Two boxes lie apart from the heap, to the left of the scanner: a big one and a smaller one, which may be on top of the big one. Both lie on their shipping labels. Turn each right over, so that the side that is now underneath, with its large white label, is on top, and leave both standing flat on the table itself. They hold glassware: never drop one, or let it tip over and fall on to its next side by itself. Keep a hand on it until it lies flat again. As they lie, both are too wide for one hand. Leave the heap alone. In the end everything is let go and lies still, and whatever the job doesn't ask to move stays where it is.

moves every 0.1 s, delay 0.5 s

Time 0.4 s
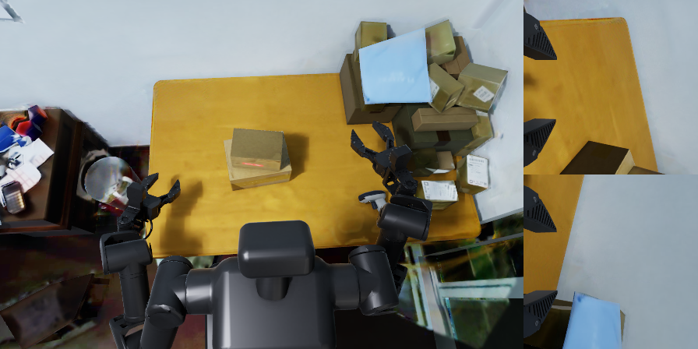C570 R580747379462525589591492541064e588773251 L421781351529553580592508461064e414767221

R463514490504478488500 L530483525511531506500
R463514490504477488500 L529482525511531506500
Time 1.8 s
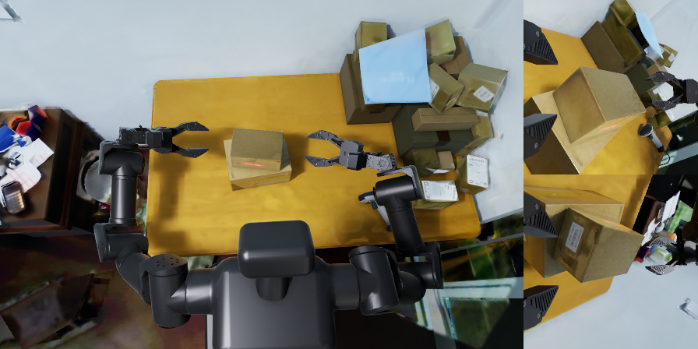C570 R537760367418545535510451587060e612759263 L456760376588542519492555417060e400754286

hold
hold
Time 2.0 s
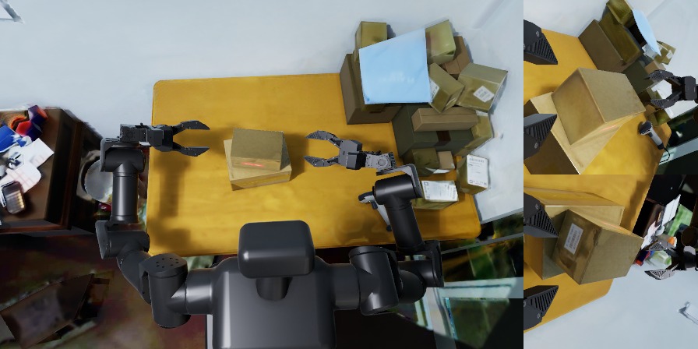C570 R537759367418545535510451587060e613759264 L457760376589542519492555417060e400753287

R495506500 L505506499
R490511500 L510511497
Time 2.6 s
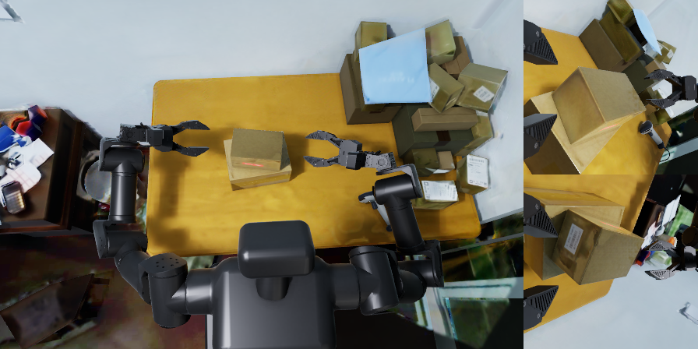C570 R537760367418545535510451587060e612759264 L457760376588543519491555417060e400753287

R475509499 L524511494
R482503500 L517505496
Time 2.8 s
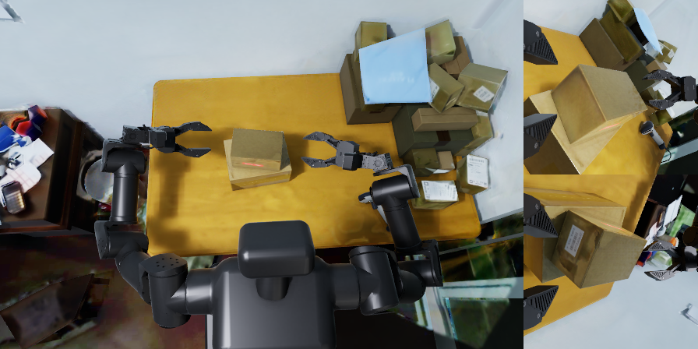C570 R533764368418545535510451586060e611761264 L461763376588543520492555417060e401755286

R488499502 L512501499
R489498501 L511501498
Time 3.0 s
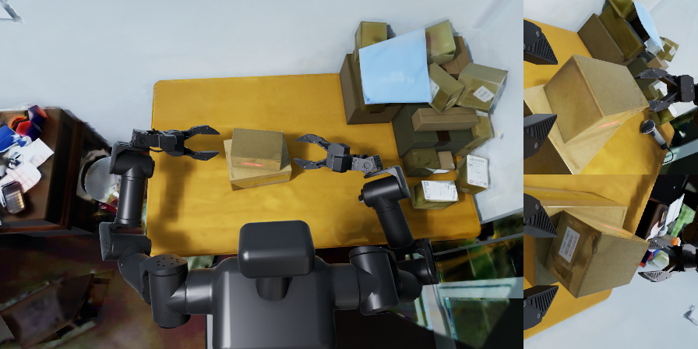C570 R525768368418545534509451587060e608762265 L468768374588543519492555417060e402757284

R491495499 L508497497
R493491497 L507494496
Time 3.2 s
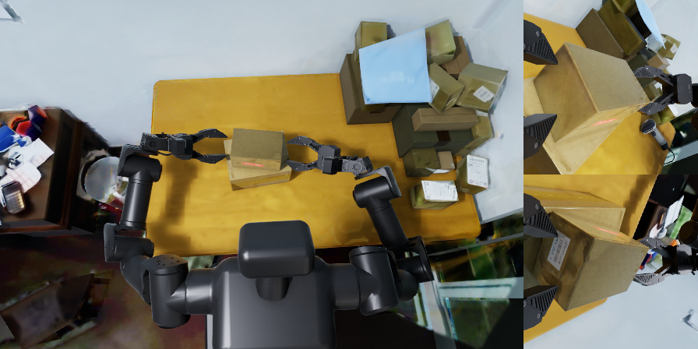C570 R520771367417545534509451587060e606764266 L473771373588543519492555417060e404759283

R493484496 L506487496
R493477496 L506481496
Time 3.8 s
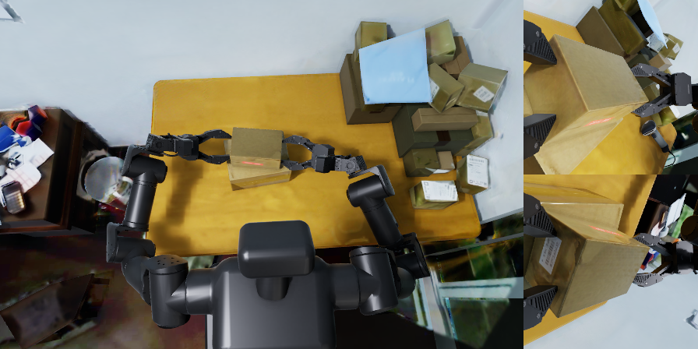C570 R518770369418546535509452587060e605764268 L475769373588544520493554416060e404759283

R493494496 L506498496
R493494496 L506498496
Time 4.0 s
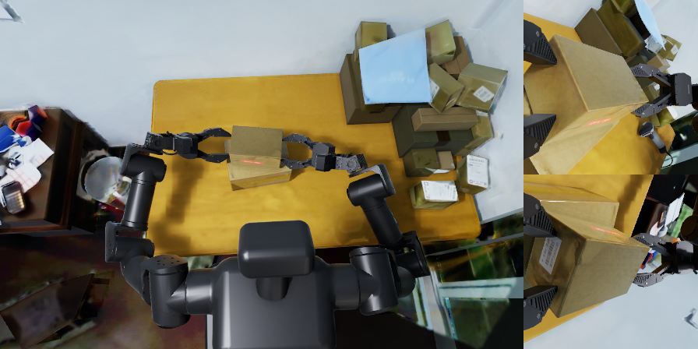C570 R518767369418546535509452587060e605764269 L475767373588544520493554416060e403759283

R494495496 L506498496
R493495496 L506498496
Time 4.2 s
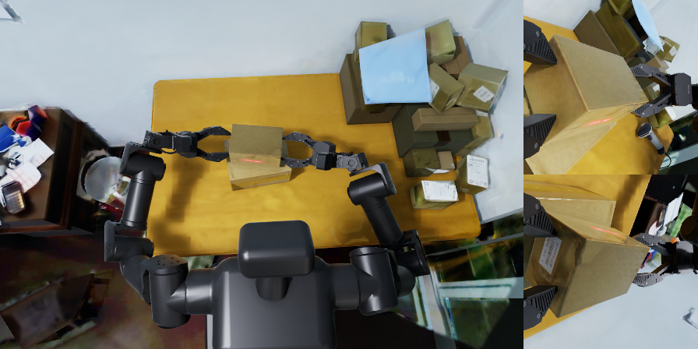C570 R518765369418546535509451587060e605764269 L475764373588544521493554416060e403758283

R493495496 L506498496
R493495496 L506498496
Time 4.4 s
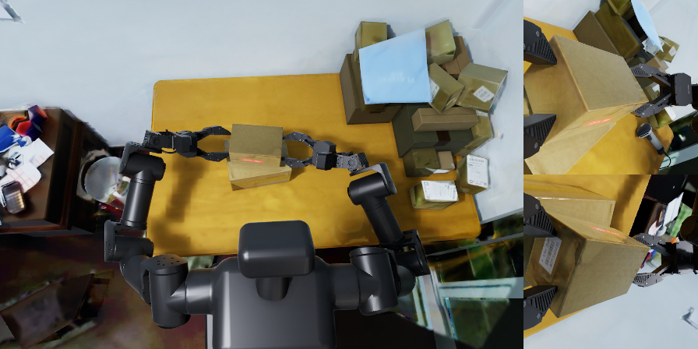C570 R518765369418546535509451587060e605764270 L475764373588544521493554416060e403758283

R494495496 L506498496
R494495496 L506498496
R493495496 L506498496
R493495496 L506498496
R494495496 L506498496
R493493495500495507500 L506496494499502499500
R492490493499492513500 L506493493498501499500
R491485490495489520500 L506486488495501498500
R490481487492487524500 L505481482491502497500
R489479482489487527500 L505478476488502495500
R489479477486487528500 L505478470485501494500
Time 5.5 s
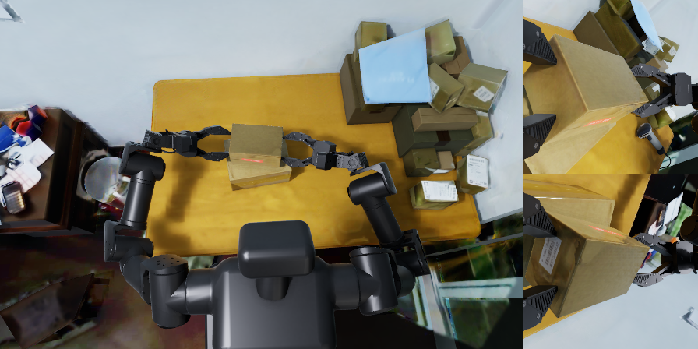C570 R517764369416544533509452587060e605764270 L475764373588544520493554416060e403758283

R490482472482488529500 L504481465481501490500
R492486470479489529500 L504483462479502487500
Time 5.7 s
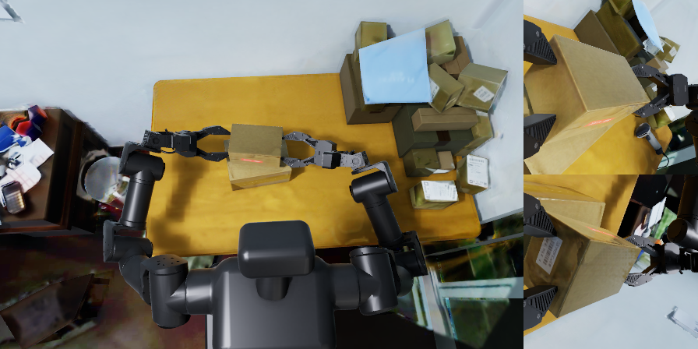C570 R517762368411537528509454588060e603765270 L475763372588544520493551414060e402757283

R493490466474492528500 L504490459475501483500
R493492464471494526500 L504494458472499479500
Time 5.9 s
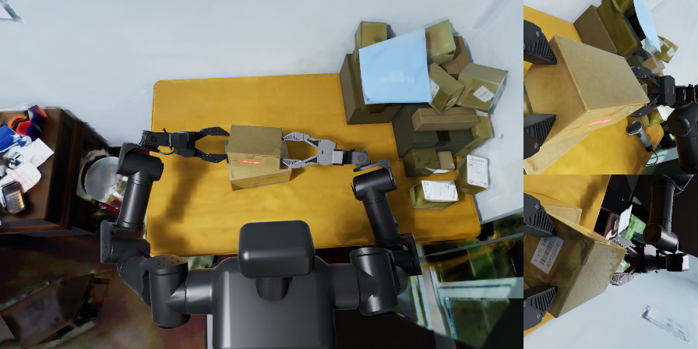C570 R515757364403517515508464593060e598768270 L474758368589544515495542409060e400756281

R493496463468497521500 L504500458468496476500
R492499463465498517500e503497442 L504502458466493473500
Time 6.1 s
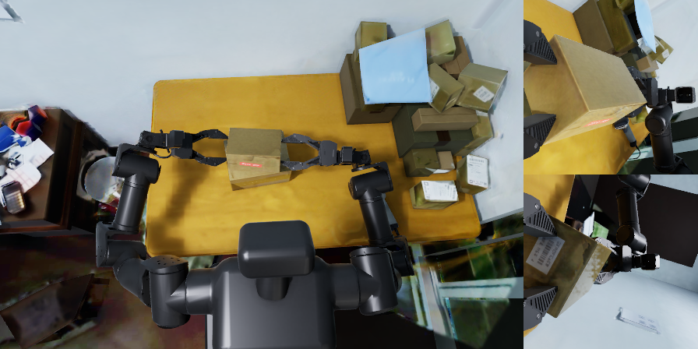C570 R514754360400503507506473596061e595769270 L474755363591541511497532405060e398756279

R492503463465499512500e511489441 L502506458466490473500e525526433
R491508463465499507500 L499509460467489474500e533522426
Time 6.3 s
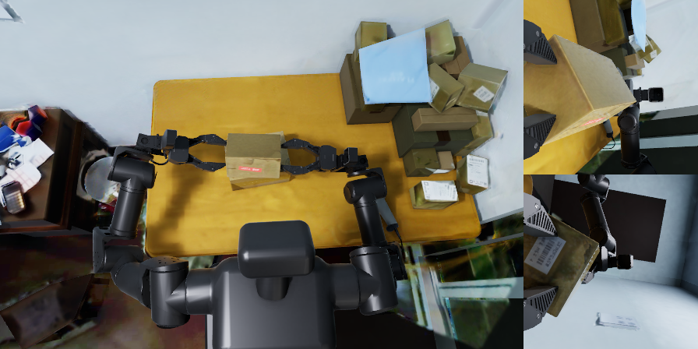C570 R514751353403478502503495600061e590772264 L473751354596529503500512401061e396757273

R491512464464499503500 L498508464468486476500
R491514467464498501500 L499511467467485479500
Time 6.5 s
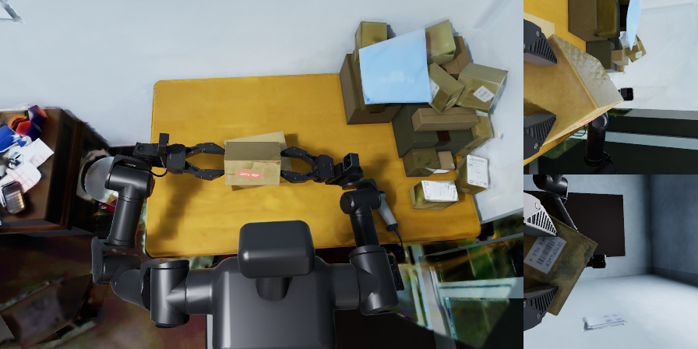C570 R514750347407463507500518598061e588773254 L473750347599513502503488401061e397761265

R492516470464497499500 L501515470466485483500
R493518473465496497500 L502518473466486485500
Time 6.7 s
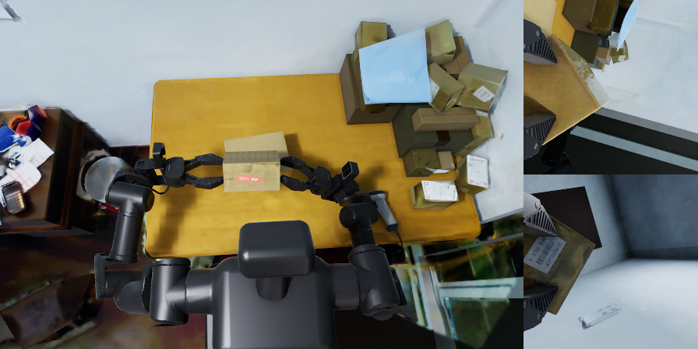C570 R513749341412456518498542591061e589772243 L473751339600495508506463407061e401765252

R494520475466496496500e517479479 L503520476467489489500
R494521478466497496500e516481485 L504522479466491492500
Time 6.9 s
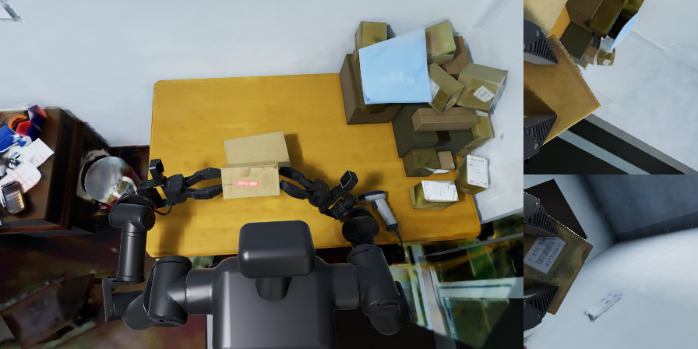C570 R513751336414459530497564577061e591768232 L471752333596481522507441419061e408768237

R495524481466497497500 L505524484466494494500e498470463
R495526483466497497500 L506527486466497495500e480466470
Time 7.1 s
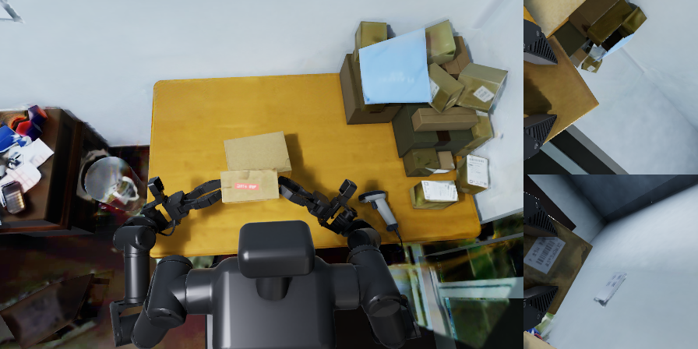C570 R512754332414468540496582557061e593764224 L470755328589476539507422438061e416768223

R497529487466498497500 L509531487466501496500
R497529490466499497500 L510531489466502495500
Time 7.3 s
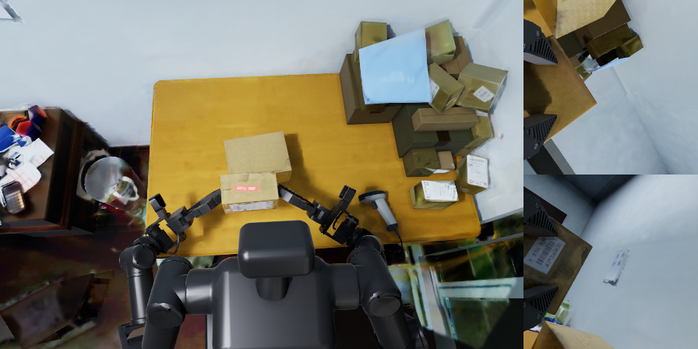C570 R512759329413481546498594535061e596760219 L470760324582480553505409459061e424766212

R497531492468499498500 L510532492467503495500
R497531493470499498500 L510532494469503496500
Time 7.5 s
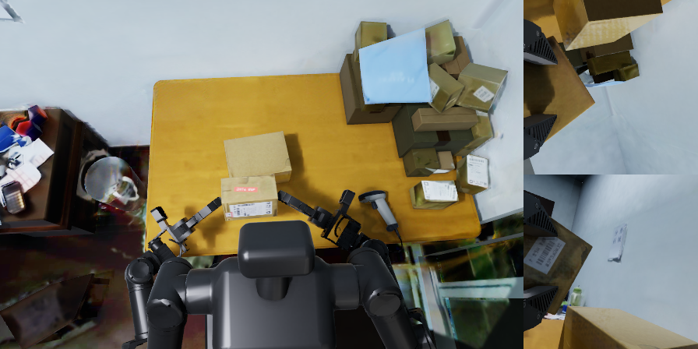C570 R512764326413494549499600510061e599757217 L469764322578492563503401483061e424760204

R497531494472499498500 L510531494473503496500
R497530495475499499500 L510529495476503496500
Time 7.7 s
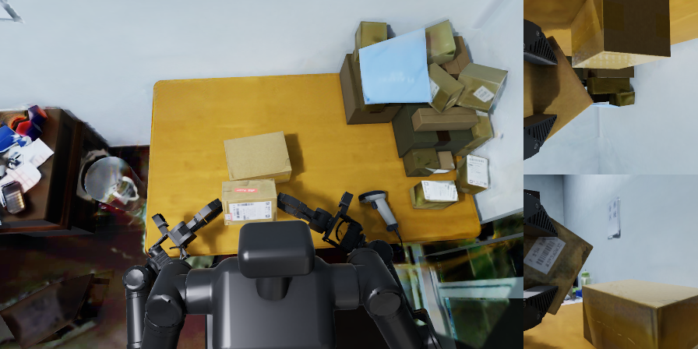C570 R512771325413509548502599484061e602755217 L469771321577506564500400509061e419755200

R496527495479499499500 L509527495479502497500
R496524494482499499500 L508523495482502497500
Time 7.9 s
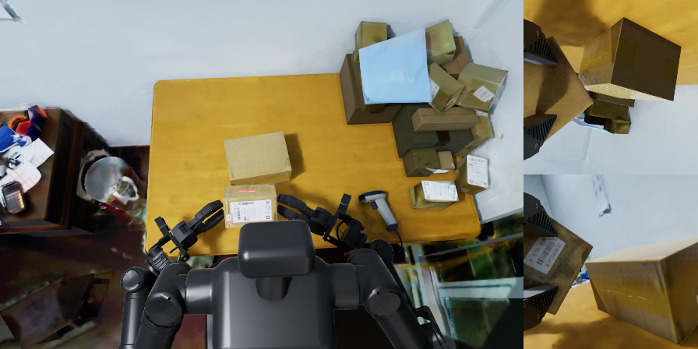C570 R512778324413522545503592460061e604754219 L470778320577520561497406534061e413751200

R495519494485499500500 L507518494486501497500
R495516494488499501500 L506515494489501498500
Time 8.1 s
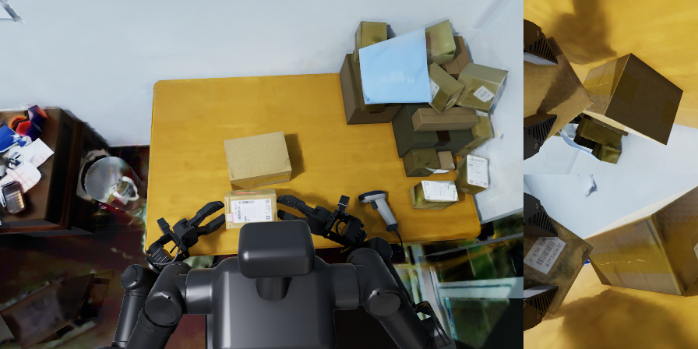C570 R513786323414533539504581442061e606755222 L470786319578531555496415553061e408749202

R495511494492499501500 L506511495492501498500
R495508494494499501500 L506508496495501498500
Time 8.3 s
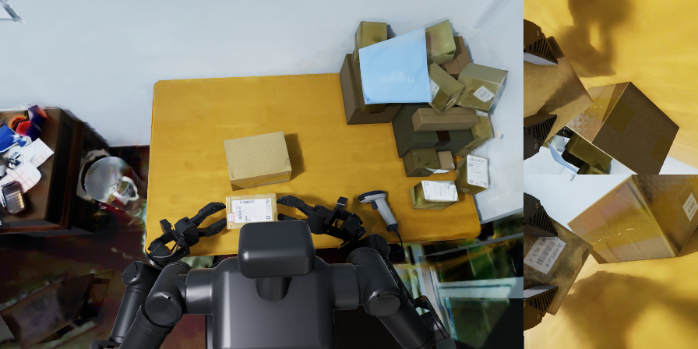C570 R513792322415540533505570429061e606756225 L471793319578539548496425567061e405749205

R494504495497499501500 L506503497498501498500
R494501496 L506500498
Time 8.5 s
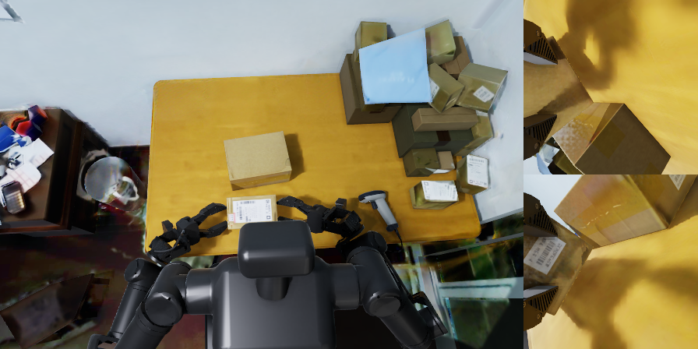C570 R514797322415544529506562421061e606758227 L471798318579543544495434575061e403749207

R495501497 L506499498
R495501497 L506500498
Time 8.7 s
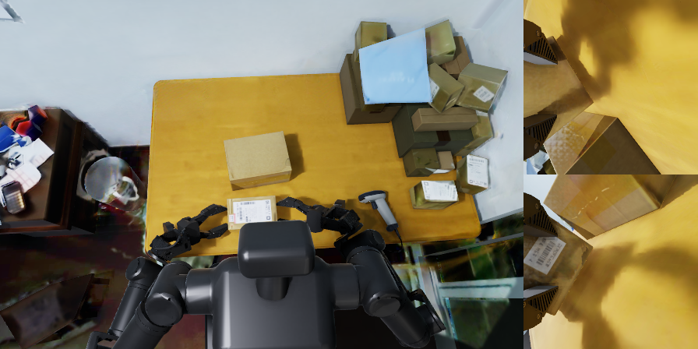C570 R514801321415546526506557418061e605759228 L471801317579546541494439579061e402749208

R496501497 L505500498
R497501496 L503502498
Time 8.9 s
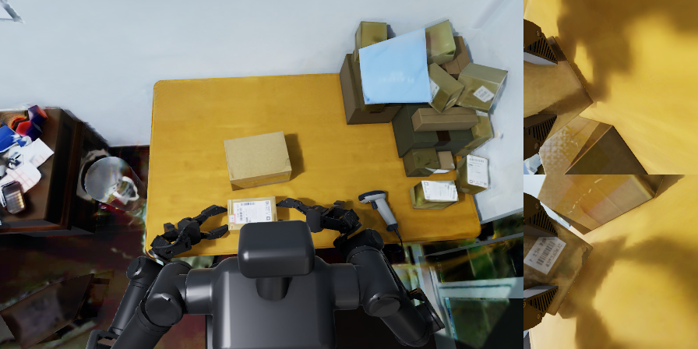C570 R514802321415547525506555416061e605759229 L471802317579546540494441580061e402749209

R499502496 L500503497
R502503496 L497504496
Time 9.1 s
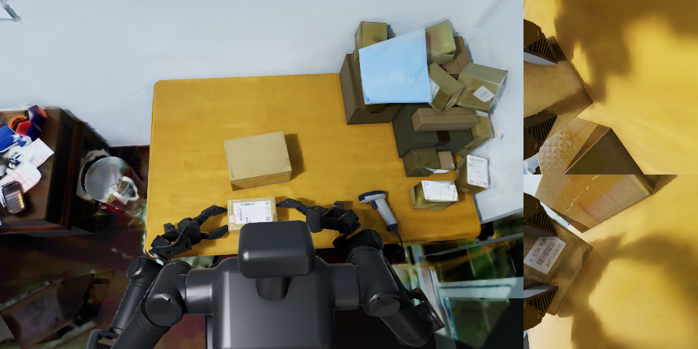C570 R514803321415547525506554416061e605759229 L471803317579546540494441581061e402750209

R510501498 L490502496
R516500500 L483500497
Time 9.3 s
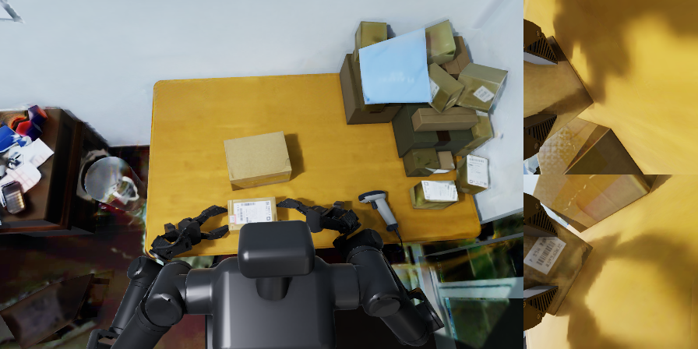C570 R514804321415547525506554416061e605759229 L471803317579546540493441580061e402750209

R514487508500500498500 L483497509501498502500
R508473514500501497500 L486493519502497503500
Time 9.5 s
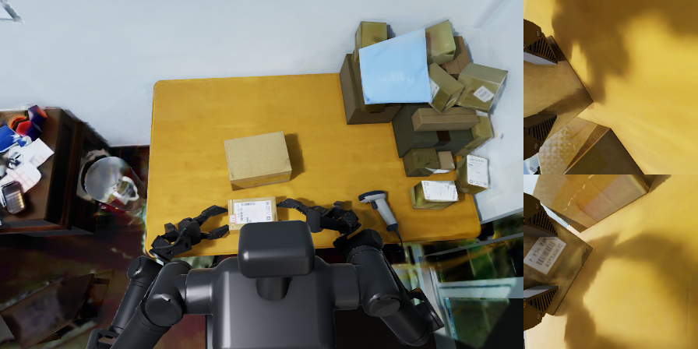C570 R514804321415546525505555416061e605759229 L471804317580545540493440580061e402750209

R513460529503501496500e498507514 L486486530504495505500
R522458540503501495500e499510526 L483483538505493506500e507514508
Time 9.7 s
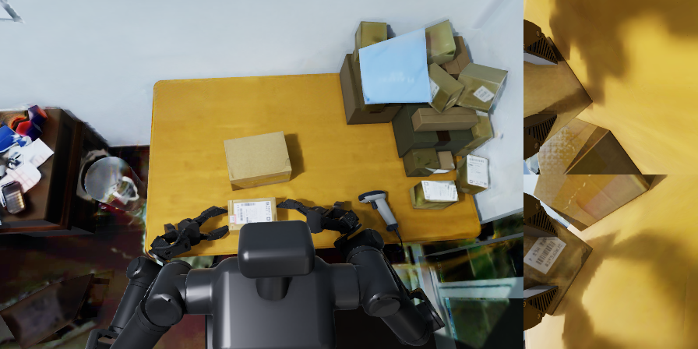C570 R514804320414546524506555416060e606759230 L470804316580545539494440580060e401750209

R532469554504502495500 L484481541505492506500e508517510
R537482557504501495500 L484480542505492506500
